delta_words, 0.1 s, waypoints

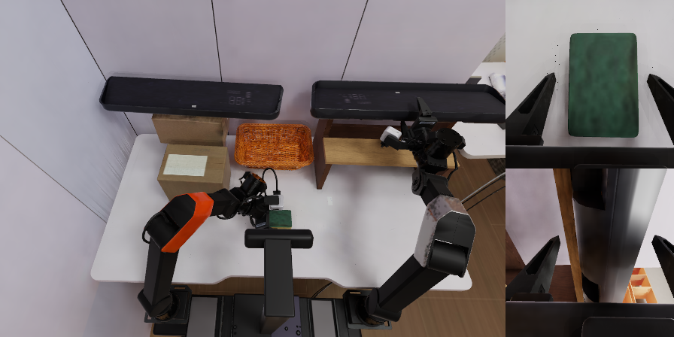R 471 591 587, 4 -1 100, 0 -100 -1, 92. L 80 869 365, 71 71 -1, -2 0 -100, 93. Camera 901, 0 84 55, 100 1 0

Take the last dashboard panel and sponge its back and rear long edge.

R left 1 down 2 away 7 tipnear 1 ccw 1 open 1 L left 1 down 9 near 4 tipleft 1 open 1
